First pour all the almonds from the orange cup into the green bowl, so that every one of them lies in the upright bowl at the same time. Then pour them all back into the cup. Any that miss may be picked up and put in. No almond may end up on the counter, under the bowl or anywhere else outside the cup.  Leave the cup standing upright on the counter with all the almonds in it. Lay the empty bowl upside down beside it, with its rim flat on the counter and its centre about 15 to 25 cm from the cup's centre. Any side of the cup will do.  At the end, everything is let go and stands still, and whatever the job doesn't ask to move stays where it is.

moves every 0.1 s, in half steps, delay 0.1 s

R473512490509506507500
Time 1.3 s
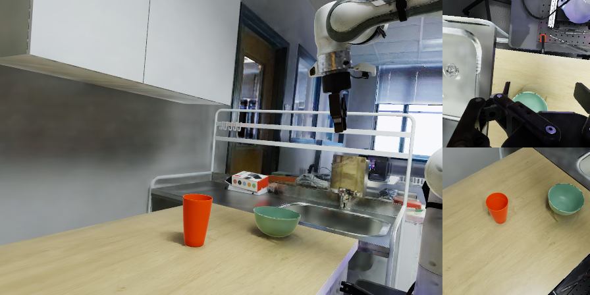C503 R584494461521598501454511412088e648435370

R447522482517510513500
R428530471523514518500
R419536461525516520500
R417536458528518524500
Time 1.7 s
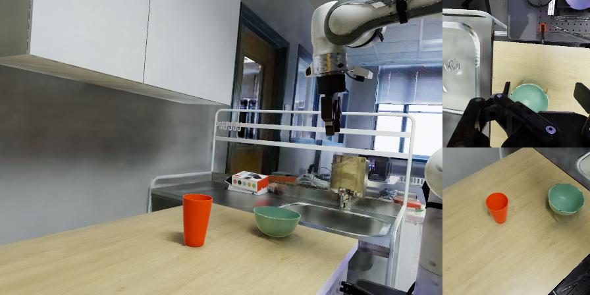C503 R577496460517598507450515415088e649436369

R421536459528518524500
R421536459528518524500
R421538459528520526500
R423538461528518524500
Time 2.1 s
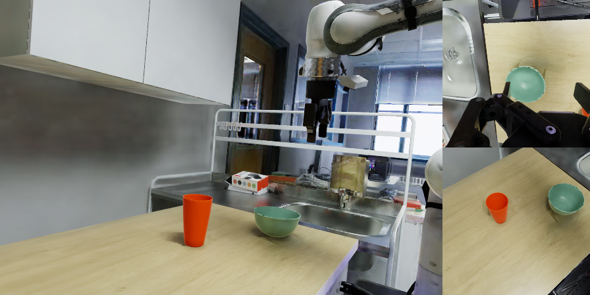C503 R564502455508598520441521422088e650439365

R423538461528518524500
R423538461528518526500
R425538463528518524500
R425538465528520524500
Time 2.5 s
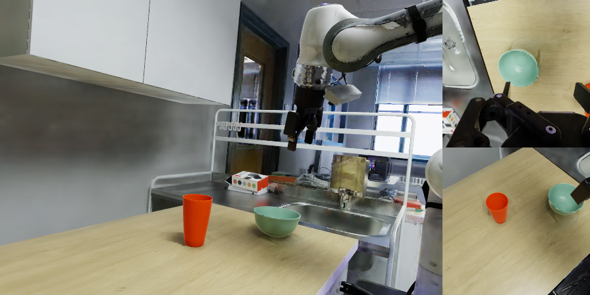C503 R551507451500594533432524430088e651440361

R423538465528520524500
R428536469526518524500
R428538475526518524500
R427540481528520522500
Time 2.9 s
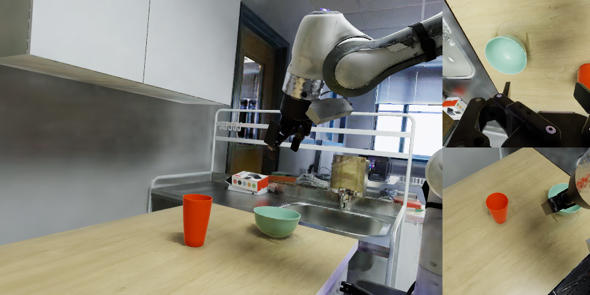C503 R539513445492588546424524440088e648441358

R429540487527520520500
R425542489527520520500
R423542491527520520500
R423540491527520520500
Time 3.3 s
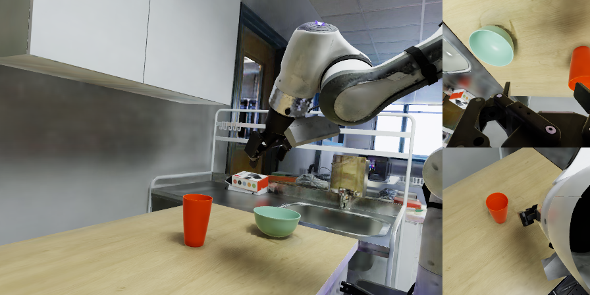C503 R527519441486580558416522450088e641441353

R421540491527520520500
R415538490529520520500
R413534490527518520500
R411536492527518520500
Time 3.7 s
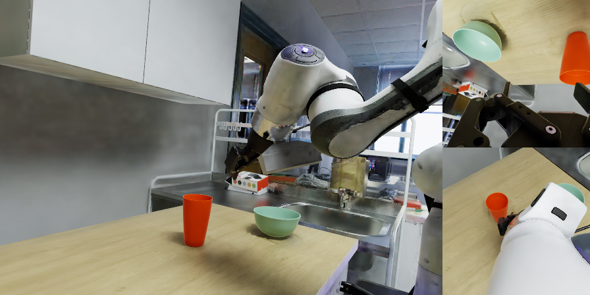C503 R517526438485570570410519461088e628442347

R409538492528518522500
R411538494527518520500
R412540498532518522500
R414536504534518522500
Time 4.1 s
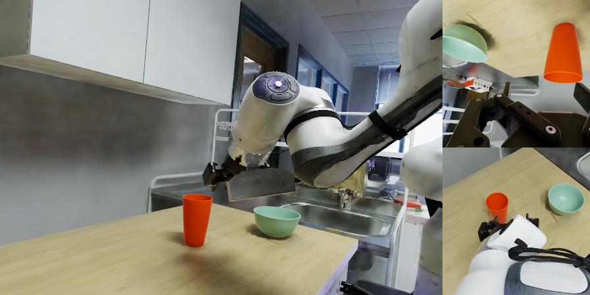C503 R505534435485560578405513471088e612447339

R420534509533516520500e397600433
R439520512529512516500
R449516515527510514500
R457514515525510512500
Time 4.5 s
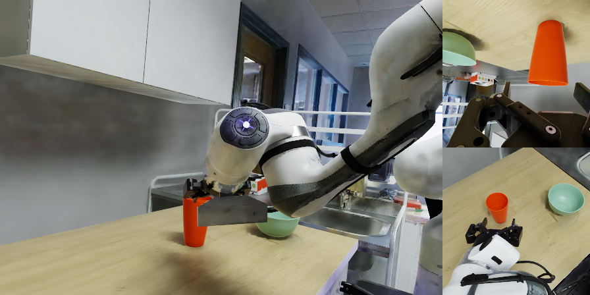C503 R496541434486550585402507480088e599456332

R459514513521510511500
R463514513521510511500
R467512512519508509500
R473510512517508507500
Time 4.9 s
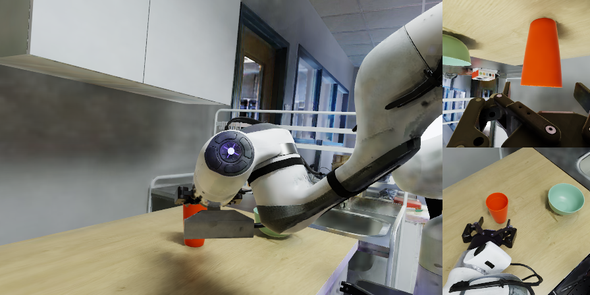C503 R492545436486543589402504483088e593464329

R475508510515508507500
R476508508513508507500
R476508508513508507500
R478508505512508505500
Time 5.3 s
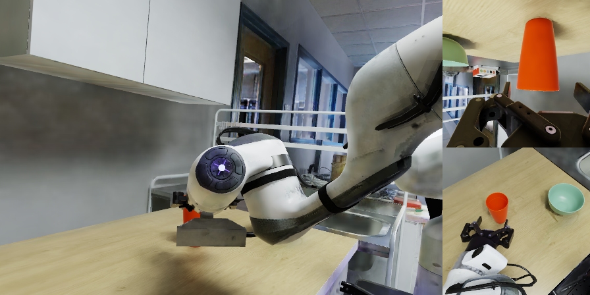C503 R490547436487539591401502485088e590469327

R482504505510508503500
R484500505508506503500
R486498505506506502500
R490498503506504502500
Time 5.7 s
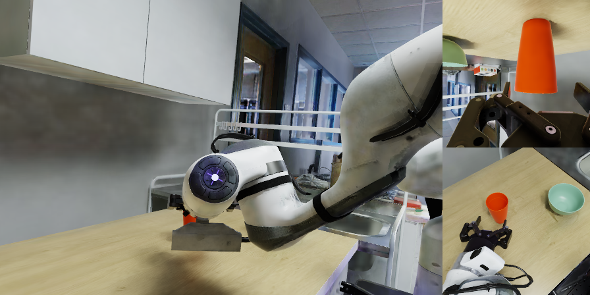C503 R489548437488537592401501486088e589472326

R490498503506504502500
R490500503506504502500
R492500503
R496500502
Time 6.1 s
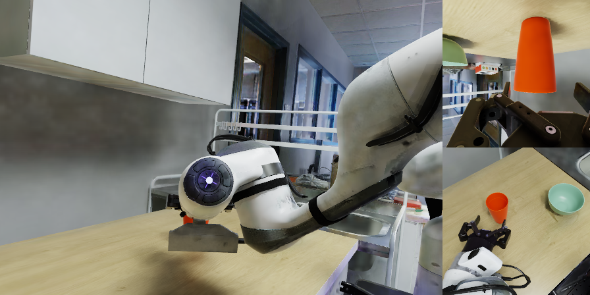C503 R488548437489535593401501488088e588473325

hold
hold
hold
hold
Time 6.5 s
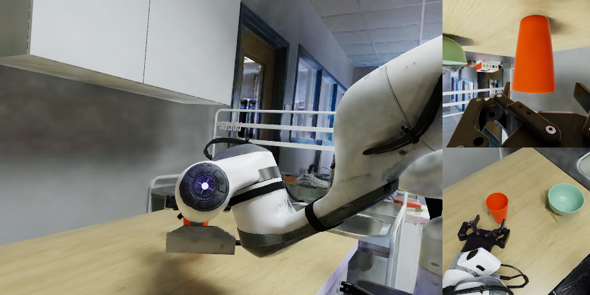C503 R487548437489534594401500489088e587475325

hold
hold
hold
hold
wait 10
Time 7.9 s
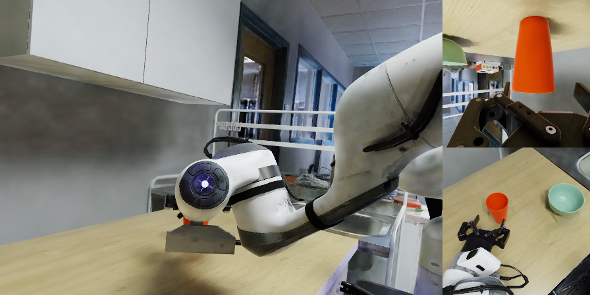C503 R487548437489534593401500489088e587475325

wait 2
R499506522
R499514546
R496520562
R489524569
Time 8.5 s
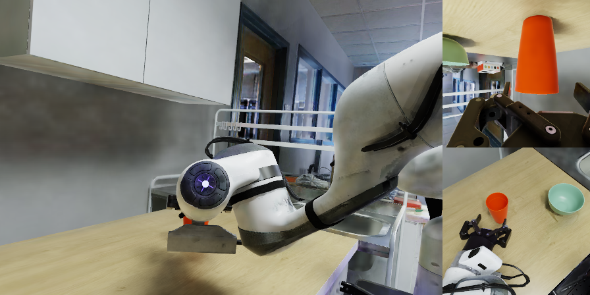C503 R489548439491535593400500490088e586475326

R484526565
R481522547502494498500
R481520539504492498500
R480518531504492498500
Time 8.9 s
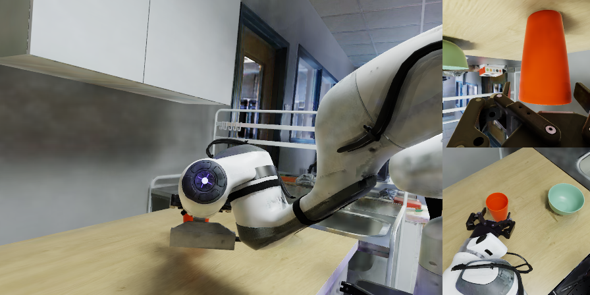C503 R489550447492536593400499492088e581475328

R480518529504492498500
R482518531504492498500
R482518531506492498500
R482518531506492498500
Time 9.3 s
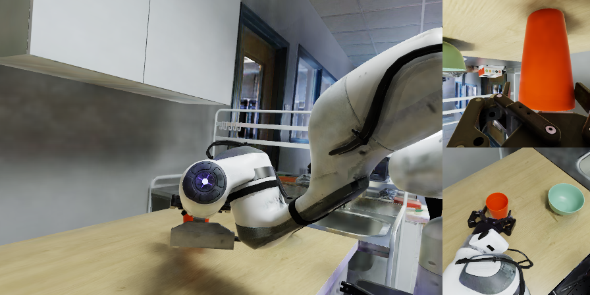C503 R489551450492537593400499492088e579476328

R482518531506492498500
R482516527504492498500
R483514521504494498500
R483512517504494498500
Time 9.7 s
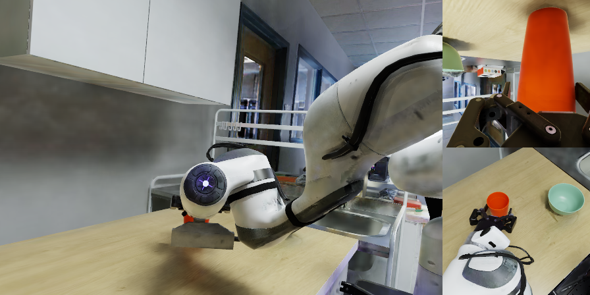C503 R489552452492536593400499491088e577477329

R483512513504494498500
R483512511504492498500
R483512511504492498460
R485510511504494498460
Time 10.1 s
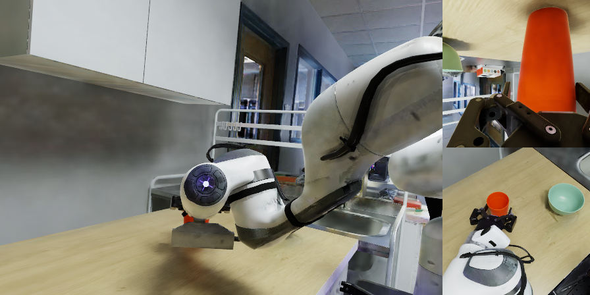C503 R488552453491536593400500490086e577478329

R489506511504498500460
R490504505502498502460
R492504501500500502460
R496504496500500502460
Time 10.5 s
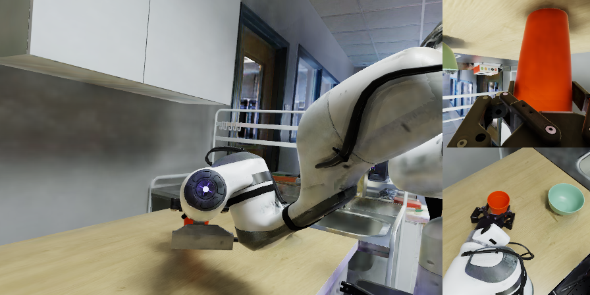C503 R487553455490534593401501489077e575480329

R496504494
R498504494
R498504494
R498504496
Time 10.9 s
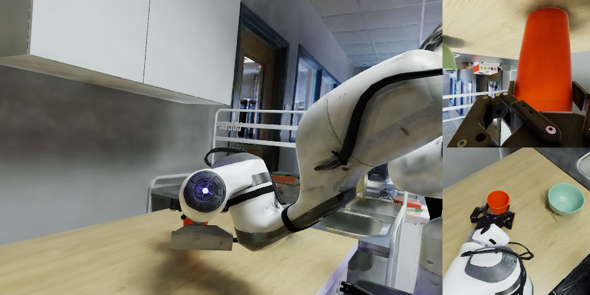C503 R487553455489534594401501488077e575481329

R500504496
R500504496
R500504496
R500504496
R500504496
R500504496
R500504496
R500504496
R516460501498504494490
R532414504499508490490
R561378512499514480490
R589354516496522470490
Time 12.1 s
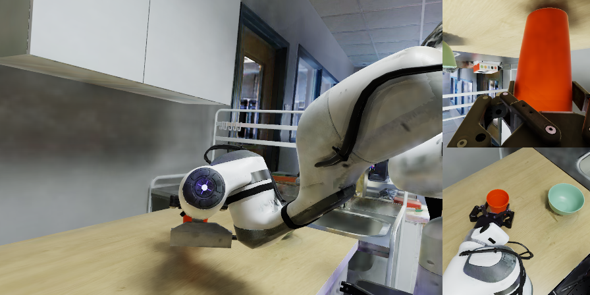C503 R487549455490533594401501490077e576479329

R624368520491528459490
R648392524487532451490
R650428524483530453490
R644454522483526455490e552428525
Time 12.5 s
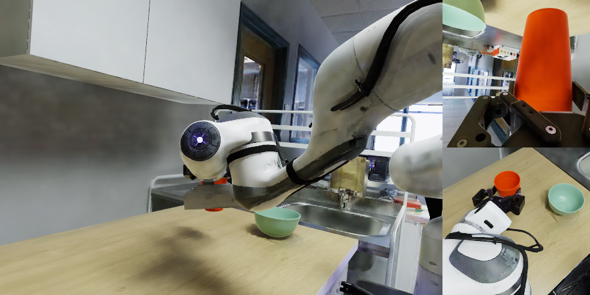C503 R499528459508531595401516503077e583467331

R636468519483524459490e545446519
R609480513486518467490
R609484513486518467490
R615486514484518467490
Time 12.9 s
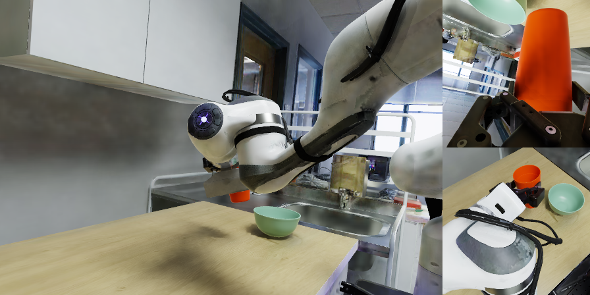C503 R513523463523534591405530512077e586460334

R625486518482520465490
R609490513484516469490
R611498513482518469490
R615504512480518467490
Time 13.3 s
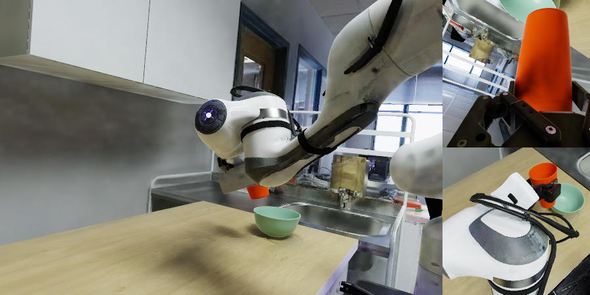C503 R525521466534534588410540519077e588458336

R625508516478522465490
R607506511478518471490
R609516513476518472490
R611522515474518470490
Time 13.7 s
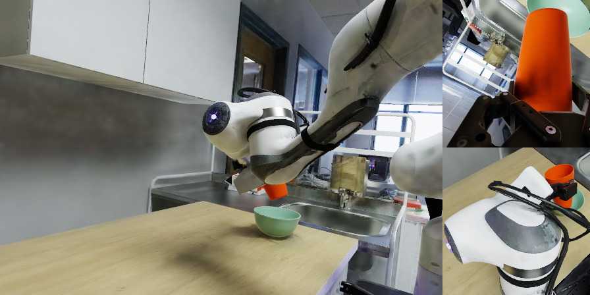C503 R537521469545534583417550524077e588455338

R621528518474522466490
R603524515476518472490
R599536513474518472490
R597548511472520470490
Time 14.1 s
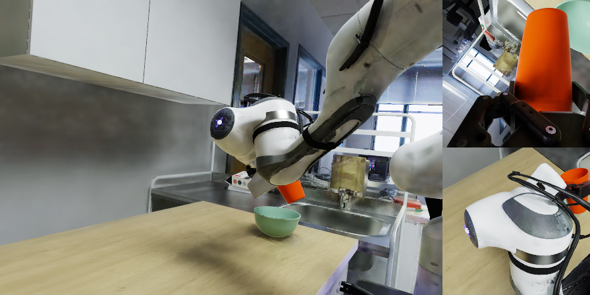C503 R548524472555535576424560527077e587453341

R601558509470522470490
R585550506472518474490
R572548501474516476490
R560544496474514478490e472490536
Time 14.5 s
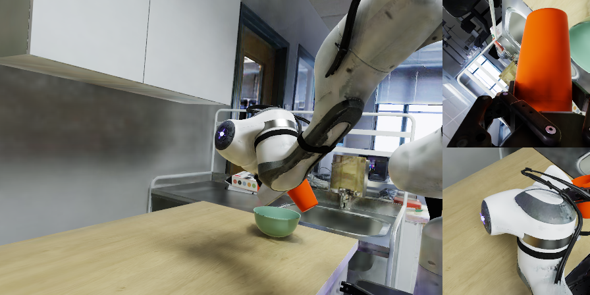C503 R558531474564535569432568528077e582451346

R554542492476514478490
R547538491479514479490
R541530489479512483490
R535524488479512485490
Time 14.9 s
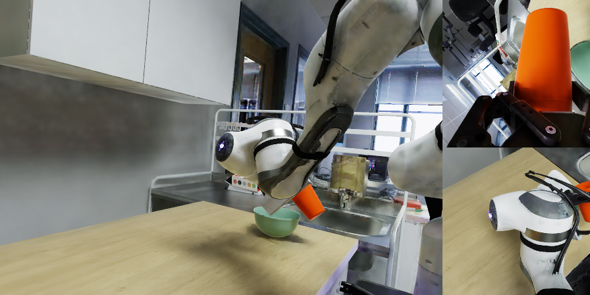C503 R563537476569535564438573527077e577451350

R533520486481512487490
R533520484481512487490
R533520484481512487490
R533520484481512487490
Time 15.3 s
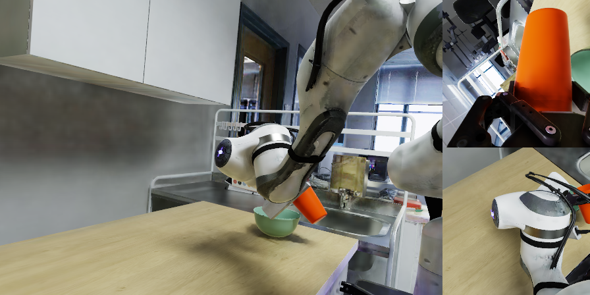C503 R564540476571534562440576527077e574452353

R529514484481510489490
R527508482483510491490
R525504482485508493490
R523502480485508493490
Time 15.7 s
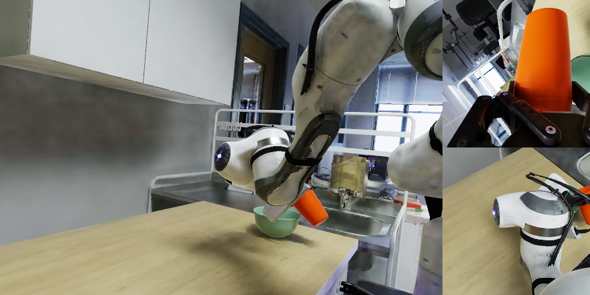C503 R565542477572534560442577526077e572452354

R523502480485508493490
R523502480485508493490
R519500485487506493490
R513500489490502495490
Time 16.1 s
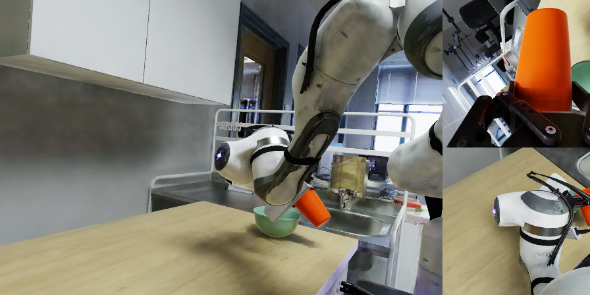C503 R567542475574535557444579525077e572452354

R508498495494500498490
R504498498
hold
hold
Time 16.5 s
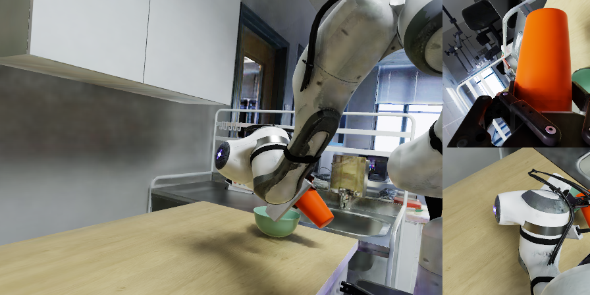C503 R568542474575536555445581523077e572451355

hold
hold
hold
hold
